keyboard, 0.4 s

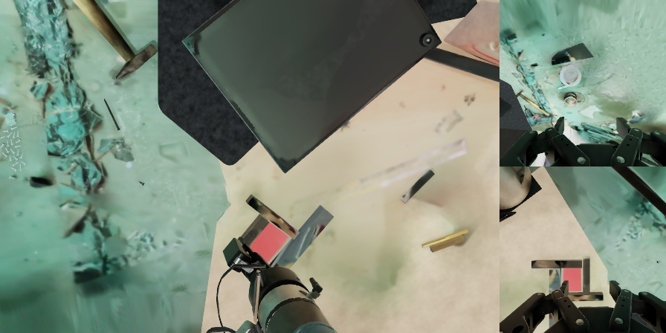R 183 886 -367, -2 100 3, -77 -3 64, 72. L -456 560 -276, 3 88 47, -100 0 6, 88. Camera 974, 19 95 -24, 98 -19 0

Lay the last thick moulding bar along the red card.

R> f1 z15
